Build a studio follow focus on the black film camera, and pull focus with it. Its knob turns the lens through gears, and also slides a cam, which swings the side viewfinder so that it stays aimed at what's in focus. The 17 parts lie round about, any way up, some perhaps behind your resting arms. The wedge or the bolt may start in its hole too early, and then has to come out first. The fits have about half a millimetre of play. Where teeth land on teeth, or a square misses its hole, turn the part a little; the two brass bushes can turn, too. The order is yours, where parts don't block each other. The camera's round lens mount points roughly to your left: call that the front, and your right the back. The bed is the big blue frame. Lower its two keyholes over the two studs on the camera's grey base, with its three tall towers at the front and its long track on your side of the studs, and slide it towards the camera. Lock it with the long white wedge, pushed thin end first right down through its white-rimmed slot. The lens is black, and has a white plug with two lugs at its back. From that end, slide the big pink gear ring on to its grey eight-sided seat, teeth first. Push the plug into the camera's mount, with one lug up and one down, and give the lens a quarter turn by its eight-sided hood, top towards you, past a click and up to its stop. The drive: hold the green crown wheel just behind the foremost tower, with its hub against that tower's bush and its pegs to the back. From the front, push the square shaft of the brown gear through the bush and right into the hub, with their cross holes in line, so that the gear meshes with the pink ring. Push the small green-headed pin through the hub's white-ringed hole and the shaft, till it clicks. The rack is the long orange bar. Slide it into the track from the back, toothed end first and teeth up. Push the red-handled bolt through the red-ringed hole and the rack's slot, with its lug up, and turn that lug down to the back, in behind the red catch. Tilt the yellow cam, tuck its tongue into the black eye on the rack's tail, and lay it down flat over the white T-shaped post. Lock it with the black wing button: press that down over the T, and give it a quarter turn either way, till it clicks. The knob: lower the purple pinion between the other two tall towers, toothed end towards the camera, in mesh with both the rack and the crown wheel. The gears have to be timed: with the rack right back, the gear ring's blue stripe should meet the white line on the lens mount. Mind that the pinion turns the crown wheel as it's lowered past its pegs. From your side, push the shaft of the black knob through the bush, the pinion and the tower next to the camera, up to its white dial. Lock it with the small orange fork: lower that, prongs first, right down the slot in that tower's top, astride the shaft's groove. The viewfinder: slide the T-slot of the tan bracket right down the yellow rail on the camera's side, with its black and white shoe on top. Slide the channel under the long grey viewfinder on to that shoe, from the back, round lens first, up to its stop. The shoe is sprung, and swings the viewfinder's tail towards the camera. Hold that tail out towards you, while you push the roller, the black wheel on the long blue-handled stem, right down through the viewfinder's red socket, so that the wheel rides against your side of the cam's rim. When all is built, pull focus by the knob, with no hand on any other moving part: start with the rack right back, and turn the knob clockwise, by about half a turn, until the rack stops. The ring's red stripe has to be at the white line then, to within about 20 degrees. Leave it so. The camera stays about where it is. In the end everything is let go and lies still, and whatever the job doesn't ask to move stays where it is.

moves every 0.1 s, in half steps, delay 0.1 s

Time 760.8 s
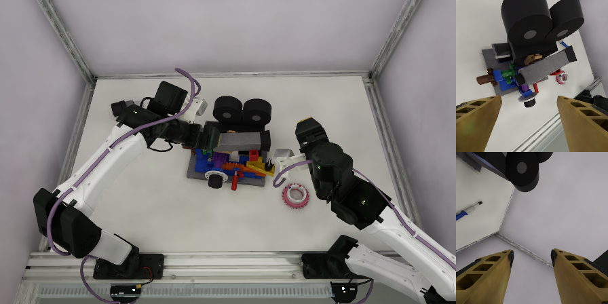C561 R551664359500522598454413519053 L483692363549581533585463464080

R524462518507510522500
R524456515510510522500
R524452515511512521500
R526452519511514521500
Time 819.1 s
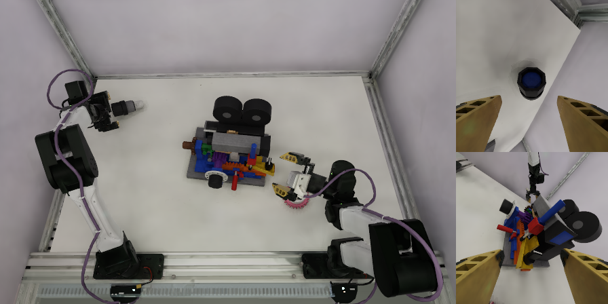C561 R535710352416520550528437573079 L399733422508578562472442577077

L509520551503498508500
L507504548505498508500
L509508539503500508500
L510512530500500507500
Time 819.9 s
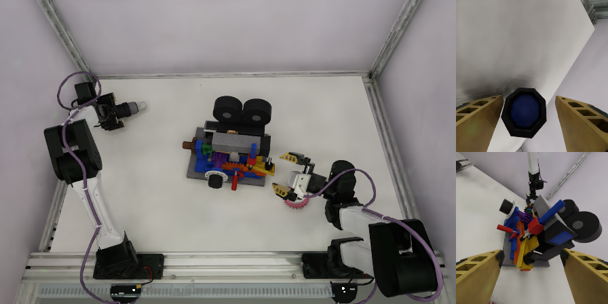C561 R535710352416520550528437573079 L400740429508578562471442577075

L504496517500500507500
L504496517500500507500
L505496516500500507500
L505496511501500504460
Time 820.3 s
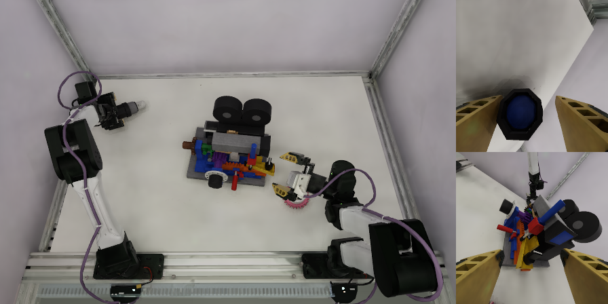C561 R535710352416520550528437573079 L400740430507578562472442576075

L503496505501500504460
L498498501499498503460
L496498501499498503460
L497498499498500501460
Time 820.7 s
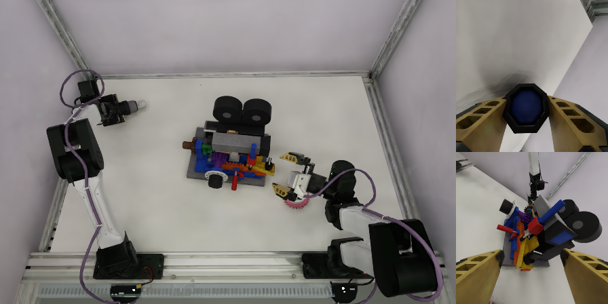C561 R535710352416520550528437573079 L401740431505578562473441576050

L497498499500500500460
L502494492496500498490
L505488482491500497490
L505466485493500497490
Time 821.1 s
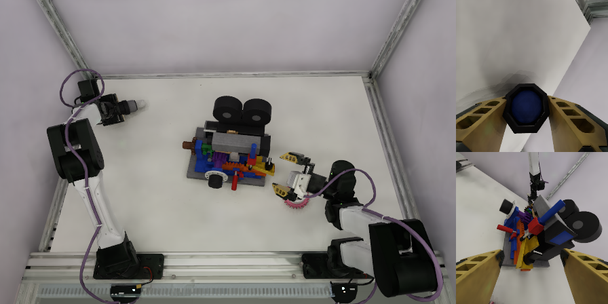C561 R535710352416520550528437573079 L401740431504579562473442576050

L504442488
L502428499502502499490
L500414507508502502490
L499424506510502501490
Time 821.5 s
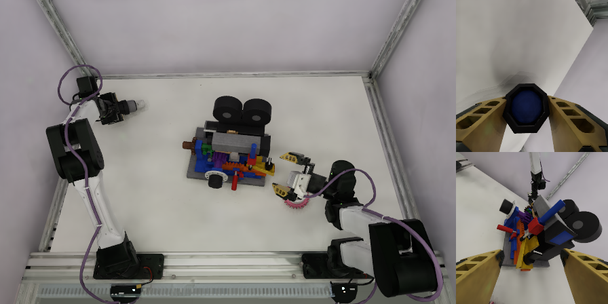C561 R535710352416520550528437573079 L401737430505581558472445579050

L502438499510502501490
L502446496508502502490
L503444498510502501490
L502444499510502501490
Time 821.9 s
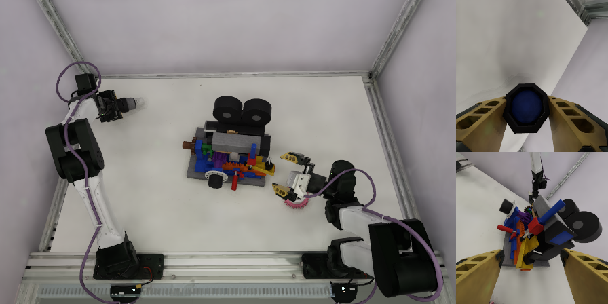C561 R535710352416520550528437573079 L400736431505581559472445578050

L503444498510502501490
L502450499508502502490
L501466497
L502490496
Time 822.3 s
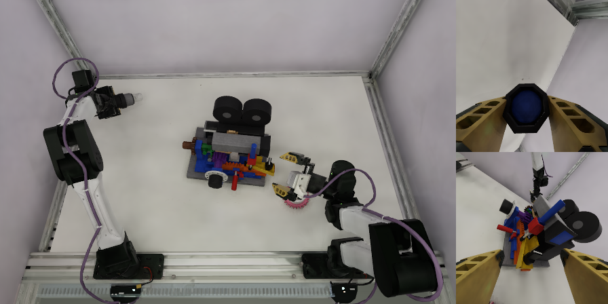C561 R535710352416520550528437573080 L400729431504578562473441576050

L501510494
L501516494
L502514496
L502514496
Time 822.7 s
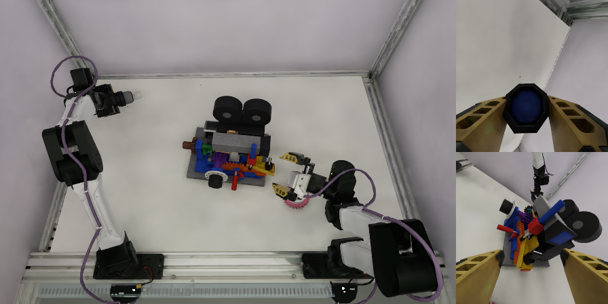C561 R535710352416520550528437573080 L400727431504578563473441576050

L502514496
L501512497
L502510499
L501506502
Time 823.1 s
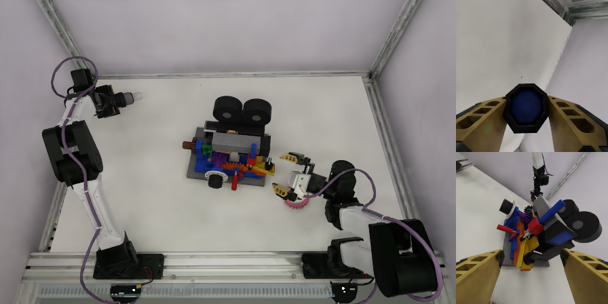C561 R535710352416520550528437573080 L401728431504578562473441576050

L501506502
L501506502
L501506502
L501506502
L501506502
L501506502
L500506500
L500506500
L498506501
R504514499491506497500 L500506500
R508526497482510495500 L500506500
R512538497473514491500 L501506502
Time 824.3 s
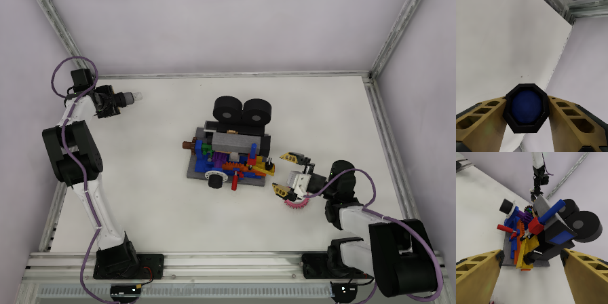C561 R535711352416521550528438573080 L401728431505578562473441576050

R514546496467516490500 L500506500
R519544492462522489506 L498504501
R524538489460528486506
R526528488460532486508
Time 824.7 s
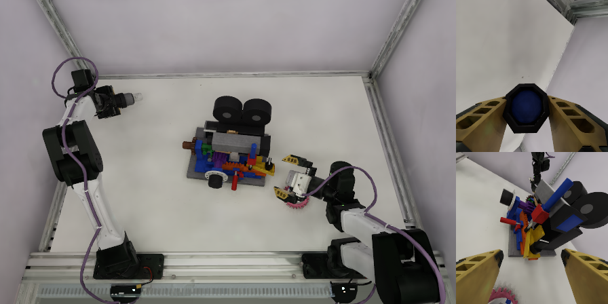C561 R538716352422531554532446578083 L401729431505579562473442577050

R526526488457534485505
R527530490452536486506
R530530488452538486500
R532528487452538486500
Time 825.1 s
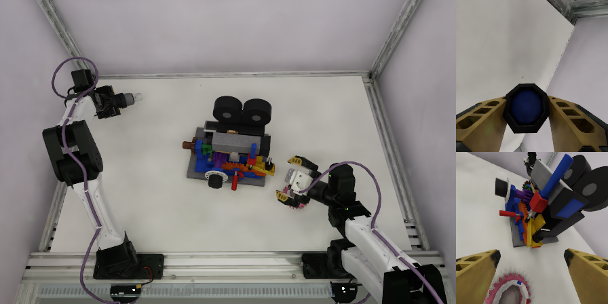C561 R541717350432544559541456580091 L401729431505579562473442577050

R531526485454538484500
R531524485455538486500
R531522482455538486500
R534520483457538485500
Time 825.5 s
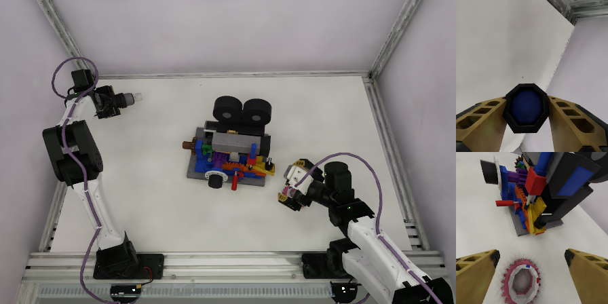C561 R545721349445560558551469580092 L401729431505579562473442577050

R531516482458538487500
R531518482458538487500
R530520480458538487500
R530520480457538485500
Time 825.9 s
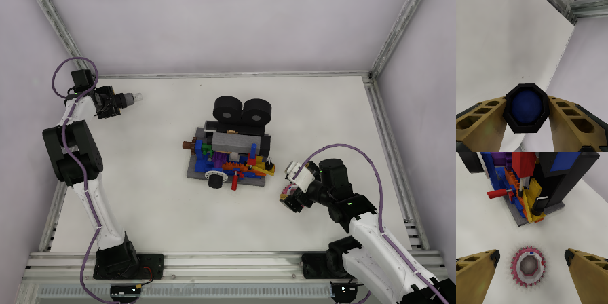C561 R548722347458573554562479576092 L401729431505579562473442577050

R531520478457536485500
R531518478459536484500
R530518476459536484500
R527514475460536486500
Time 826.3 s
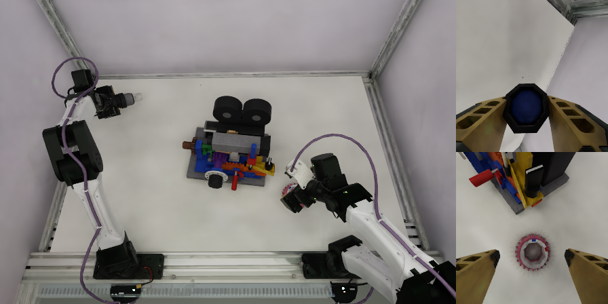C561 R552726345472586543572490568092 L401729431505579562473442577050

R525512476462534486500
R524510478471528488500
R524510478470526486500
R522510479467526486500
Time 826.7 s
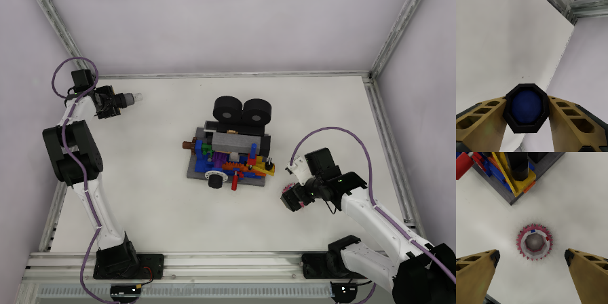C561 R554728343481593531581497559092 L401729431505579562473442577050

R517506482474520489500
R513504487480514491500
R511500491485510491500
R508500495488508493500
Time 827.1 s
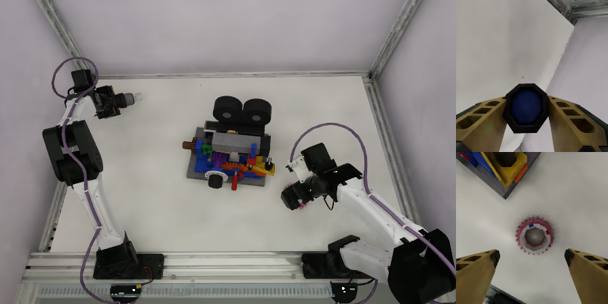C561 R556729342486597522585500552092 L401729431505579562473442577050

R508498495491506494500
R508498490494506494500
R508496490494504494500
R509496492494504494500
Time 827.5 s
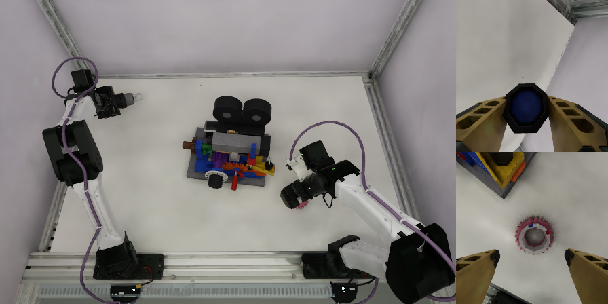C561 R556729342487597520586501551092 L401729431505579562473442577050

R508496490494504494500
R507498493497502495500
R505500492
R501500494
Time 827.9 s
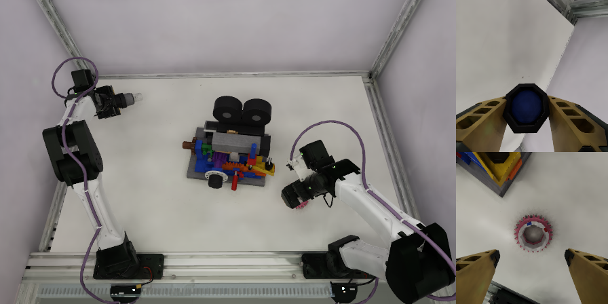C561 R557729341490598518587500549092 L401729431505579562473442577050

hold
hold
hold
hold
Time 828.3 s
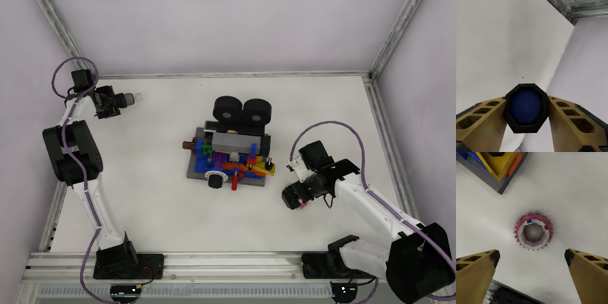C561 R557729341491598518587500549092 L401729431505579562473442577050

R493506519507500503500
R487512535513500506500
R489532534510500505500
R491550527507502503500
R494560513
R498558508500500500500
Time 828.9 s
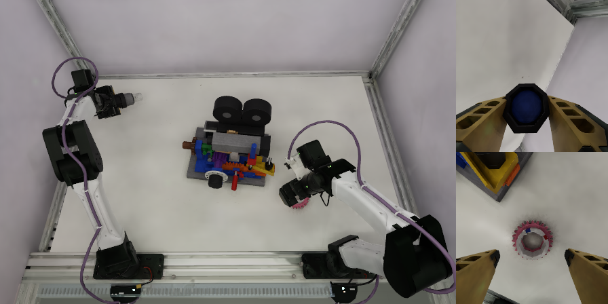C561 R556732344490597520587499549092 L401729431505579562473442577050

R497546509
R497540509503500501500
R499536503500500500500
R501532497
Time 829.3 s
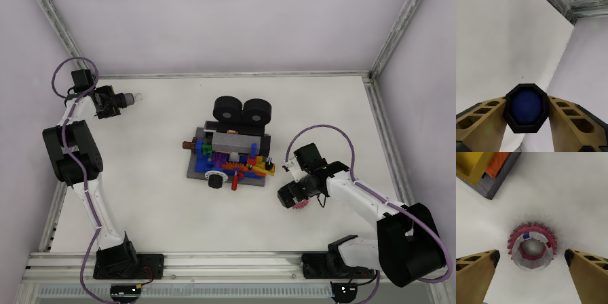C561 R555738345490598519587499549092 L401729431505579562473442577050

R501526494
R501522494
R501520494
R503518493
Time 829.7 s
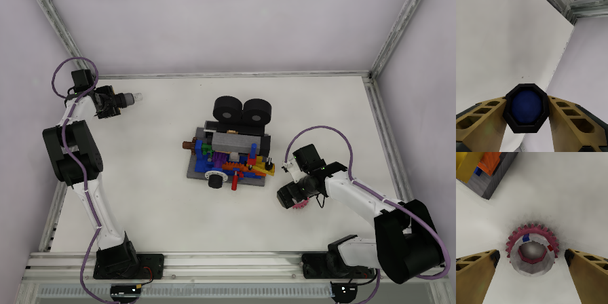C561 R555739345490598519587499549092 L401729431505579562473442577050

R503520493
R503520493
R504516495497500499460
R502508499500500500460
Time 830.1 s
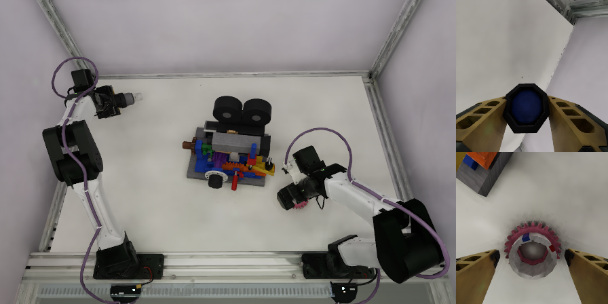C561 R555741344490598518587499549083 L401729431505579562473441577050

R499502503500500500460
R500500500500500500460
R500500500500500500460
R500500500500500500460
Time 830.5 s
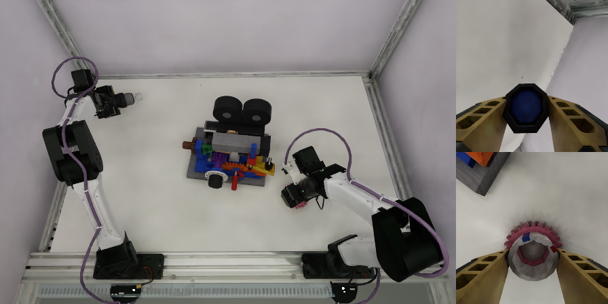C561 R555741345490598518587499549060 L401729431505579562473441577050

R506494487493500497490
R511486474488500496490
R509462477490500495490
R506438484493500497490
R500426500500500500490
R494424516509500503490
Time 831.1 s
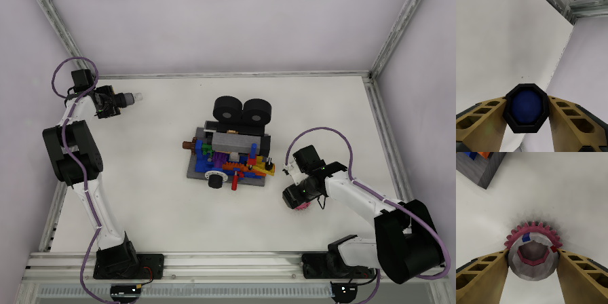C561 R556738343492599515587500549060 L401729431505579562473441577050

R497448509507500503490
R500466500
R502474496
R501474497
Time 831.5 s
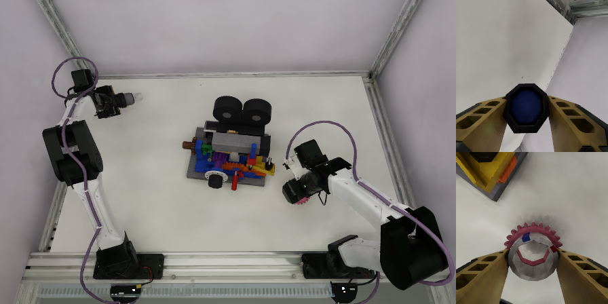C561 R555734345491598518587499549060 L401729431505579562473441577050

R500474500
R501474502
R499476503
R499484503
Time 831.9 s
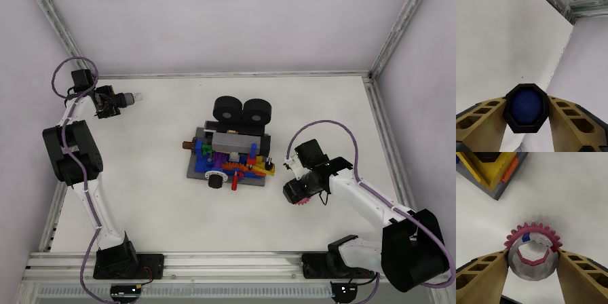C561 R555732344491598518587499549060 L401729431505579562473441577050

R500494500
hold
hold
hold
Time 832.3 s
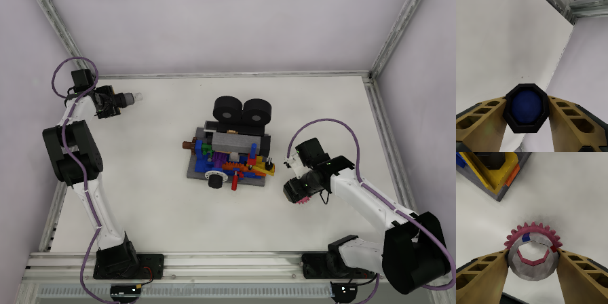C561 R555730344490598518587499549060 L401729431505579562473441577050

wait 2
R502484489500488500490 L528496484494512494490
R505470475501476497490 L554492470486524490490
R507470474501476497490 L555490467486524490490
R504444473512470500490 L583464458486534490490
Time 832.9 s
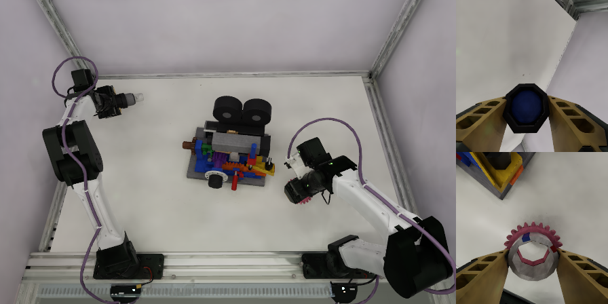C561 R556727343490598519585498553060 L403728430509579561475443578050

R503422472518466502490 L609440451488544489490
R495418482526466507490 L610424450490544488490
R486428493525470510490 L600410452495540489490
R479450497521472510490 L582406449498534489490
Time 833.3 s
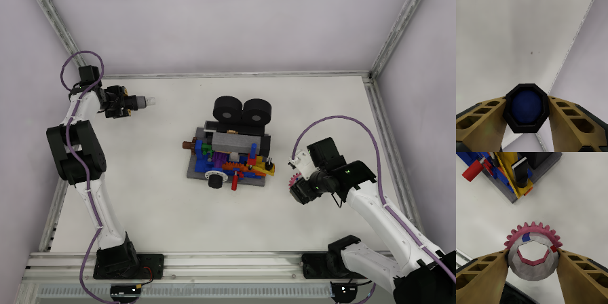C561 R556714341485594532578491562060 L415726426522582553486449585050

R475458502519474511490 L573412448499530491490
R465458508521474515490 L579416442498530489490
R457456514524472518490 L588418438497532488490
R450458518525470517490 L593414435497534485490
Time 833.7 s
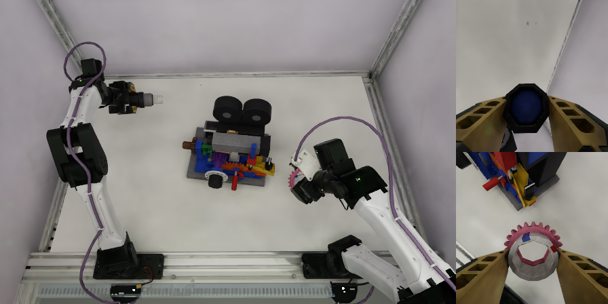C561 R554708341479590538572488569060 L424717422532581549495449586050

R445454522529468519490 L595418429496534486490
R440448522532466520490 L595426422495534484490
R439444523533466521490 L595434415492534484490
R449454521528472518490 L572446427491526487490
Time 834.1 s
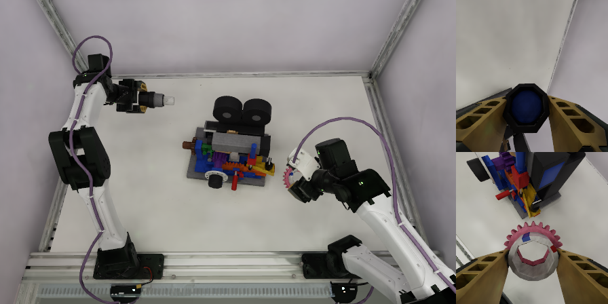C561 R550704342470585543564485575060 L436710415543579543504450587050

R448450519528472518490 L571450423489524486490
R447446518531472518490 L573450417487526484490
R442438517534468519490 L582444409488528482490
R450446516530474516490 L568444418490524485490
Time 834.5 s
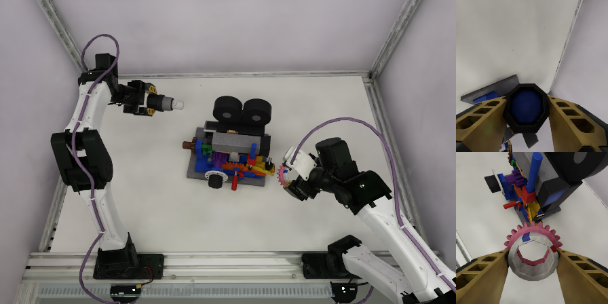C561 R545700343461580547557481580060 L445706409552578535511453588050

R451444513531474518490 L568444413490524485490
R450440511534472519490 L568448406486524483490
R446434509535468520490 L574448397485528481490
R453446509530474516490 L562456408485524484490
